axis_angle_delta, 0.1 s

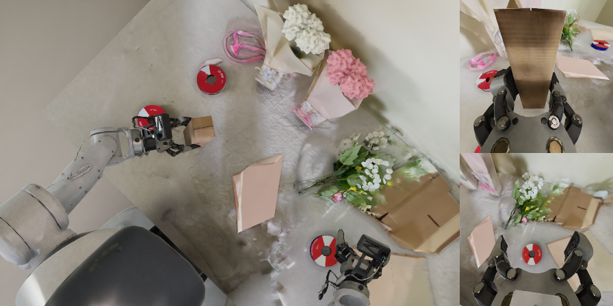R 453 -330 203, 78 24 -58, 28 -96 -2, 121. L 369 195 128, 79 -59 -18, -60 -80 -3, 63. Camera 276 -26 1368, 10 9 -99, 67 -74 0

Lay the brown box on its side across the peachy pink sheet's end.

left position: 1.5 -0.4 1.3; rotation: 0.62 0.49 -0.61 8.7; gripper: 5.7
